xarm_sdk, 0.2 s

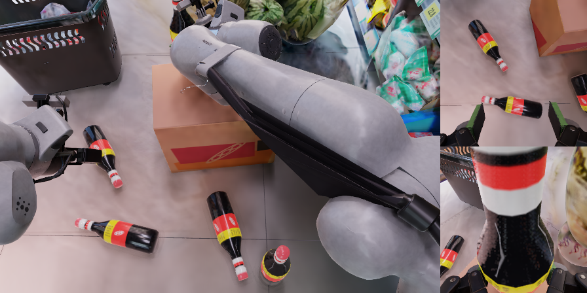R 701 154 401, 62 62 -48, 71 -70 0, 69. L 345 360 378, 46 -1 -89, 1 -100 2, 88. Camera 3 4 987, 52 6 -85, 3 -100 -5
right.set_servo_cartesian([700.7, 153.9, 400.8, 179.4, -61.0, 45.7])
right.set_gripper_position(669)
left.set_servo_cartesian([345.1, 360.1, 378.5, 178.8, -27.1, 1.2])
left.set_gripper_position(850)

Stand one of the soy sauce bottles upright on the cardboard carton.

right.set_servo_cartesian([699.3, 151.1, 397.4, 179.3, -60.5, 45.9])
right.set_gripper_position(286)
